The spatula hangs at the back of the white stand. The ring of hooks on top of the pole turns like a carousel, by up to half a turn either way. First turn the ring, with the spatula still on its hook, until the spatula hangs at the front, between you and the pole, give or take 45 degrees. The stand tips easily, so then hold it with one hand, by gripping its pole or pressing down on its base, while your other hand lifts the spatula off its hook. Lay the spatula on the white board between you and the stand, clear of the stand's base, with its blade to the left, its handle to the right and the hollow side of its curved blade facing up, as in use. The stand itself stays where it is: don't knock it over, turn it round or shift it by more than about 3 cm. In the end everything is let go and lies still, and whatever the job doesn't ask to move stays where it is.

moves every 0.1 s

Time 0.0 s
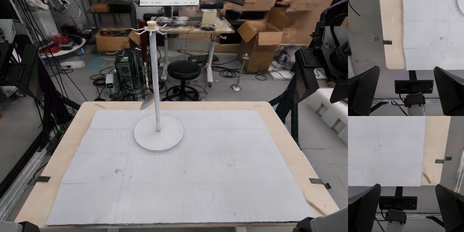C543 R590566340498589545600500503087 L413564335501588547600498501087

R491500508503498502500 L508496508503504497500
R482501515507496504500 L516491516506509494500
R462504525511491507494 L530482531513516490500
R446504532515487511494 L542473544519523486500
R430500536521482514490 L553465552524529483500
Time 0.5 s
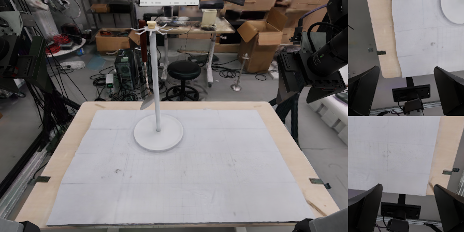C543 R580571346489587548599505513080 L419561343514583554599491489087

R423495539525480517494 L557461555527533482500
R418492539527477519490 L558461553528535481500
R416489541528475521493 L558461549529536480500
R416487540529473522489 L557461544530536480500
R415484538530471523493 L556460540532537480500
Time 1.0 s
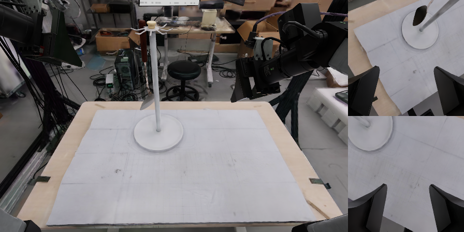C543 R553578357461572557590516541067 L435553360547563562587479455087

R418482535531470524489 L555461534532538480500
R420481532531469524492 L553466530531538481500
R425484529530468523488 L549472525530538481500
R428485525529467523492 L547475520530538481500
R435484518529466522495 L541478513528535483500
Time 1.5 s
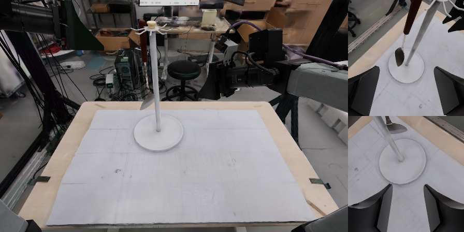C543 R526581368427542554565520573049 L451546373580529552558483420087

R440482513529466522500 L538479508526533484500
R449482507528468521500 L531482502521528486500
R456483502525470519500 L526487499517525488500
R466486498521474516500 L518493497511519492500
R473487496517478513500 L513497497507514495500
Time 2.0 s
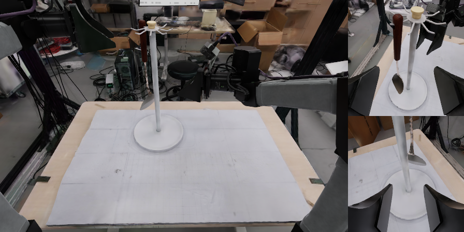C543 R509583375405510531532509594049 L461543377595503530530496405087

R480489494512484510500 L509498495504510497500
R485490494509488507500 L507500495502507498500
R489490494506492504500 L506501495500506499500
R492491495504494503500 L505502496500505499500
R493493496503495502500 L505502496499504500500
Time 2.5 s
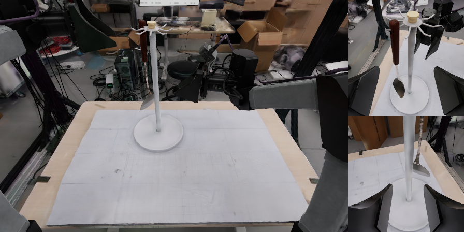C543 R506582374403502523523503597049 L462542377596501526526499404087

R494495496502496502500 L505503496499504500500
R494496497501496501500 L504504497498503500500
R494497497501496501500 L502503498
R495497498501497501500 L501503500
R496495499
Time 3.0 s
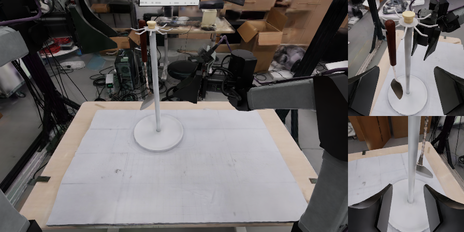C543 R505582373402502520520503598049 L464542376597501523523499403087

R498494500
R499495501
R500497501
hold
hold
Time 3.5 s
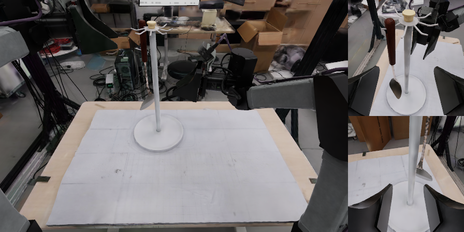C543 R504581373402501519519502598049 L464543376597501523523497403087

hold
L500498500
L499498500
R492504506 L502503504503500499500
R484507512499502500500 L506509508506500498500
R469510516 L514523515505501497500
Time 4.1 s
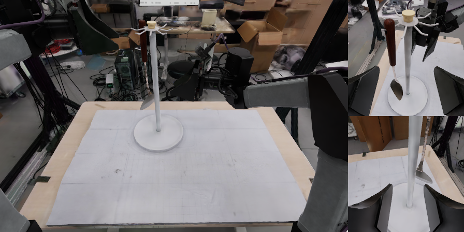C543 R501581375401500517517501599049 L465545377597500522522499403087

R460511517498503499500 L521535520503500496500
R461507517499504499500 L530536523502500496500
R467504515499504499500 L536532522501498496500
R481505513498505499500 L538518519502497496500
R491507511497505499500 L537510516502496497500
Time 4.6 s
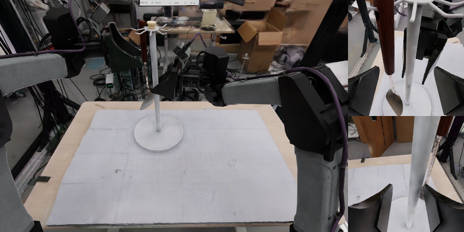C543 R486581377401499514514499599049 L478559382599498516516496401087

R498509509497505498500 L531503514502495498500
R500509508497505498500 L527499514502494498500
R501508507497505498500 L521494513503494498500
R501508507497505498500 L517493512504495498500
R501508507497504498500 L510494511503495499500
